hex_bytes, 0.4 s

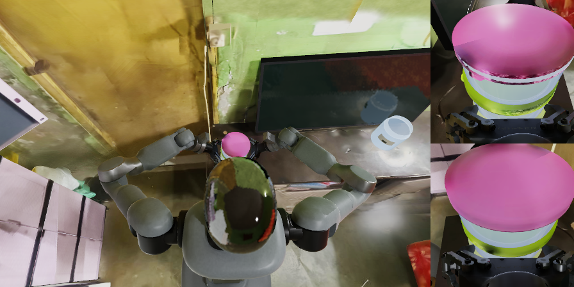R 121 1254 585, -71 71 6, 8 0 100, 102. L 43 1251 584, 71 70 7, 11 -1 -99, 102. Camera 1343, -1 89 46, 100 2 0

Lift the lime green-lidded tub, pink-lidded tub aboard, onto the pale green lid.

7D580C7FC8008008000007D57F4800800800800000
